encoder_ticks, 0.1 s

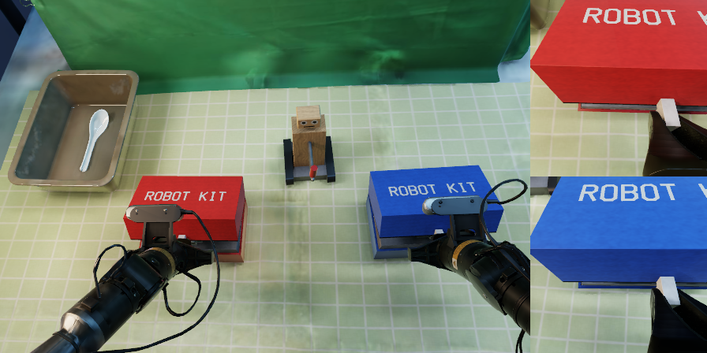R joints 23 74 -37 -18 28 32, 288 -219 99, 50 5 -86, 8 -100 -1, 12. L joints -25 70 -34 24 32 -42, 269 233 101, 51 0 -86, 0 -100 0, 12. Camera -2 5 851, 49 10 -87, 5 -100 -8
2306,2896,1627,1842,2365,2406,12,1768,2845,1658,2319,2413,1573,12

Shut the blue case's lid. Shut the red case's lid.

2321,2925,1707,1716,2261,2546,9,1749,2875,1743,2443,2313,1424,9
